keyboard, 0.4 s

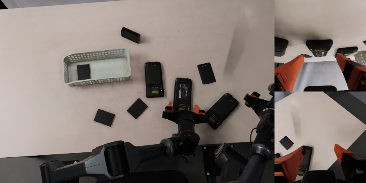R 444 938 210, 33 82 46, 81 0 -58, 85. L 178 1055 223, 7 74 67, -99 -1 12, 95. Camera 1105, 0 96 26, 100 0 0

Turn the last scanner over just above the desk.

L> d1 f18
